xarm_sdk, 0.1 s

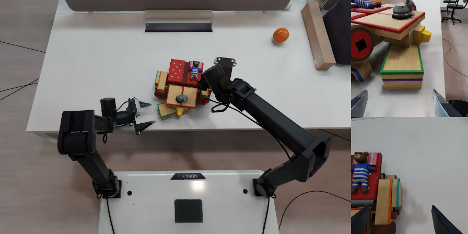R 389 -124 186, 68 -12 -72, -16 -99 1, 80. L 314 157 41, 26 -93 -26, -96 -27 0, 82. Camera -42 57 907, 36 -1 -93, -1 -100 1
right.set_servo_cartesian([389.0, -124.5, 185.5, 179.3, -43.7, -8.9])
right.set_gripper_position(769)
left.set_servo_cartesian([314.1, 156.8, 41.1, 178.9, -75.1, -73.1])
left.set_gripper_position(788)

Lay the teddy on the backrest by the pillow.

right.set_servo_cartesian([384.5, -128.6, 187.4, 179.7, -43.5, -8.5])
left.set_servo_cartesian([314.1, 156.9, 41.0, 178.4, -75.1, -72.5])
left.set_gripper_position(796)
